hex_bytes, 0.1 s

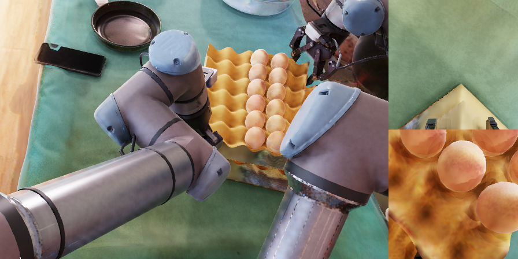R 406 748 792, -18 98 -4, -56 -7 82, 63. L 149 755 554, 33 93 15, -62 9 78, 52. Camera 909, 14 79 60, 98 -17 0

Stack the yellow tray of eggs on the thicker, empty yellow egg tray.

7D27EA7FF800800800B7B7DB7EF819800800800B77
